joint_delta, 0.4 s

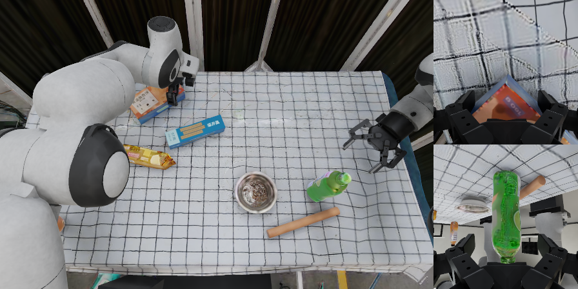R joints -38 56 21 -67 8 61 -18, 495 -379 158, -66 61 -43, -68 -73 0, 85. L joints 3 54 -9 -79 10 132 38, 727 201 21, 0 1 -100, -100 4 0, 85. Camera 223 2 852, 36 3 -93, 12 -99 1

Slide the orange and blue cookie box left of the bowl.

L535484528473469514432501
